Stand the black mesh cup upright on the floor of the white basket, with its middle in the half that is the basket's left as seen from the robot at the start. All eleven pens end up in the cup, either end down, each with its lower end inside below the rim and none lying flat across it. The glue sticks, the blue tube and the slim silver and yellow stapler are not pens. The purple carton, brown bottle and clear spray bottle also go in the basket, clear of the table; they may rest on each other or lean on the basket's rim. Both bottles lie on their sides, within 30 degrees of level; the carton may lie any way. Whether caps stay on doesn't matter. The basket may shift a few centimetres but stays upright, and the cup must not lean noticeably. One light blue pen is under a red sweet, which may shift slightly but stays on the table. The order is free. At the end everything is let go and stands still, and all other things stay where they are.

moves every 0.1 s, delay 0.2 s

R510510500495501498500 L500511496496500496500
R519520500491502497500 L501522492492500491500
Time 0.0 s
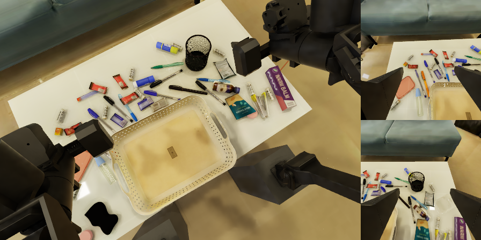C575 R539593327461564566586500551087 L438597270461567563586501551086

R535536499483504494496 L501542485485499484490
R545547498478505492500 L501553481480498480490
R552553497475506491489 L502561478477498477482
R553553497475506490495 L502564477476497476487
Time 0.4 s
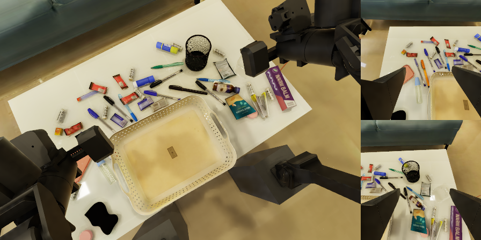C575 R549603327468577556588503547082 L438609265472581552585496553075

R553553497476506489489 L501560477477497477479
R553553497476507489500 L502558478477497479493
R551551498477507489489 L501542484484498485492
R551549498478507489500 L501529490489499490508
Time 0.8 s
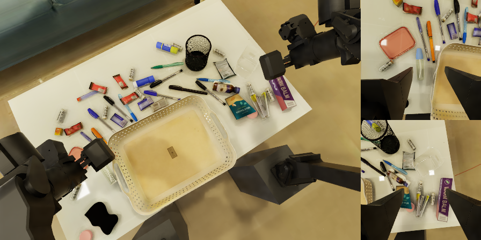C575 R570625327484595528592505538067 L439634254500598520579488560045

R538536498484505491500 L500513495495499495500
R526525499489504493500 L500504499
R512511500495502496500
R505504499
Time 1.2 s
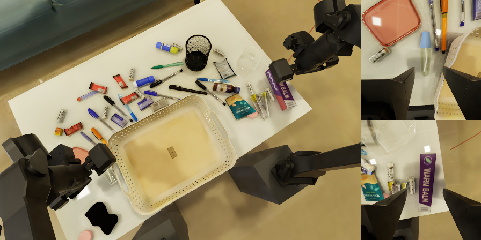C575 R588642326499600503596500530061 L440644250512599506576487563046

hold
L499498501
hold
hold
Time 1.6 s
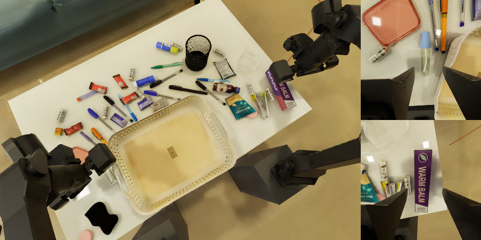C575 R590644326501600500596499528060 L440644250512599507576486563046

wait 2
L500511503
L500520506500499501500
L501530505
L502534504
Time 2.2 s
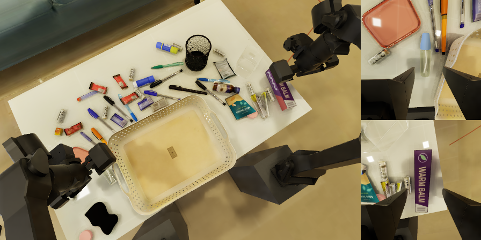C575 R590644326501600500596499528060 L440646251511599507577486563046

L502528502
L502520501
L501513501
L501512501
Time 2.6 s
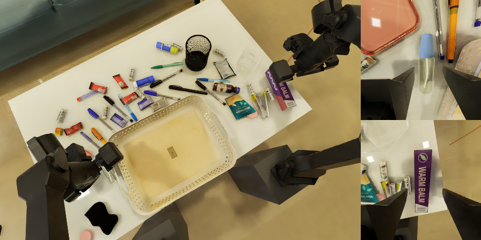C575 R590644326501600500596499528060 L441657253511599508576487563046

L501507500500500500465
L500504499500500500465
L500502499500500499480
L500500499500500500488
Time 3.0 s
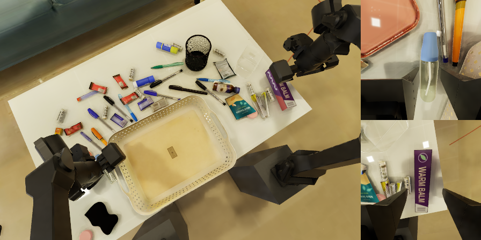C575 R590644326501600500596499528060 L441661253511599508576487563028

L500500499500500500488
L501501499499500500488
hold
hold
hold
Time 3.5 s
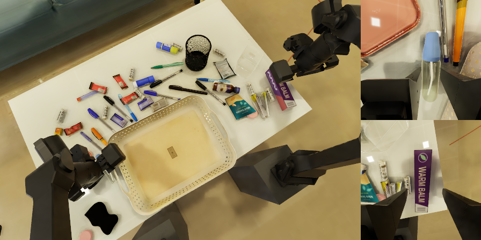C575 R590644326501600500596499528060 L441661253511599508576487563024

hold
L498488498
L497476497
L495455495
L495440494500499500490
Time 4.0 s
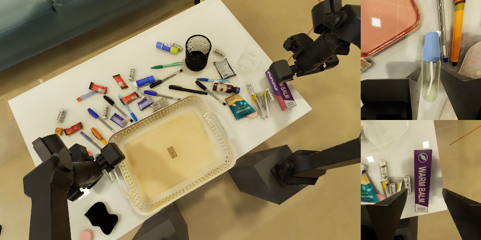C575 R590644326501600500596499528060 L441658253511599507576487564024

L517446493499489501490
L540461492497479501490
L559487495496473501490
L565505496495471501490
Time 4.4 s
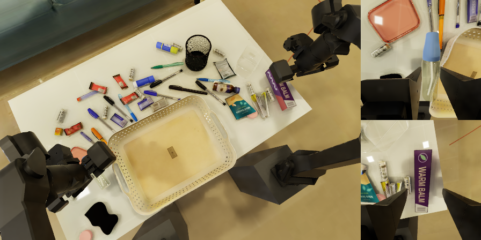C575 R590644326501600500596499528060 L444638250510599507570488570024

L568517497495471501490
L567516498497471502490
L553524498497477501490
L539531499498482501490
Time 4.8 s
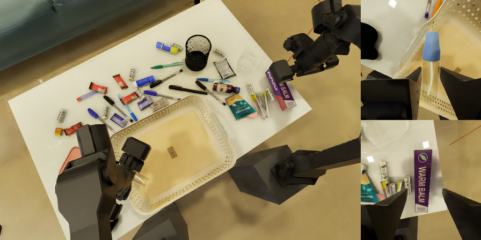C575 R590644326501600500596499528060 L470639249504600501538497592024

L520532500499490501490
L509528501500496501490
L502515501
L501504500
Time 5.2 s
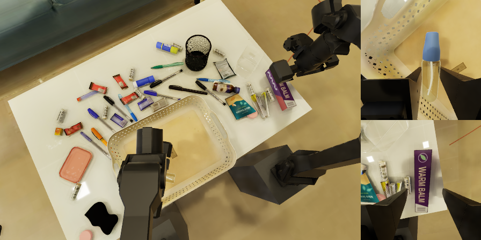C575 R590644326501600500596499528060 L483650248500600499517501599024

hold
hold
hold
hold
